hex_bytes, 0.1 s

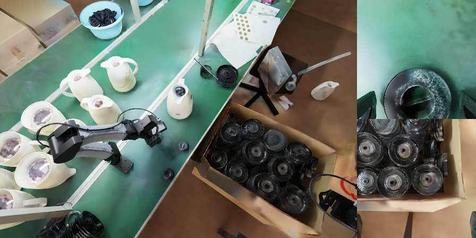R 526 651 -3, 26 88 39, 85 -2 -53, 98. L -124 937 340, 37 90 22, 52 0 -85, 77. Camera 959, 0 90 43, 100 0 0

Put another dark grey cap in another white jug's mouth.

8008008008008008000008078008017EB80C8003B4
